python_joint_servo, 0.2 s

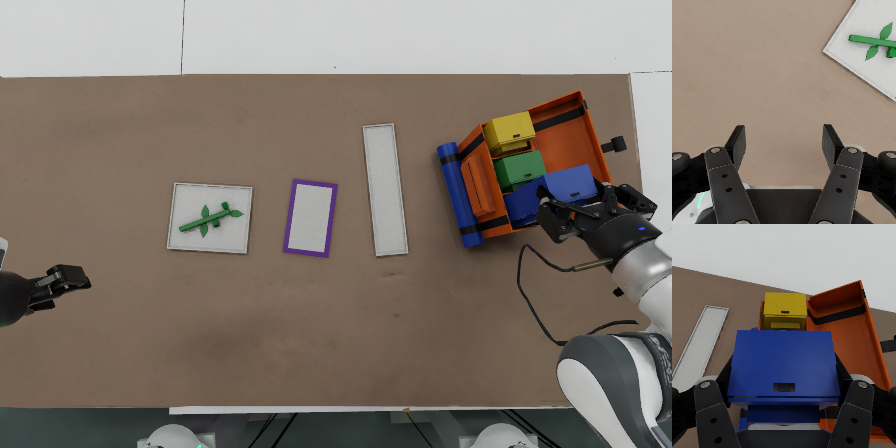R joints 21 -23 -20 -146 -1 172 -12, 581 -371 291, 74 16 -65, 23 -97 3, 73. L joints -9 -27 8 -132 3 106 -28, 416 438 263, 1 0 -100, 47 -88 0, 64. Camera 450 -11 870, 12 1 -99, -1 -100 -1
right.servo_j([0.361, -0.397, -0.353, -2.551, -0.018, 3.010, -0.216])
right.gripper.move(0.073)
left.servo_j([-0.163, -0.463, 0.138, -2.299, 0.059, 1.855, -0.489])
left.gripper.move(0.064)

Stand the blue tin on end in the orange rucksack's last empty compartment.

right.servo_j([0.485, -0.354, -0.479, -2.626, 0.044, 3.157, -0.272])
right.gripper.move(0.033)
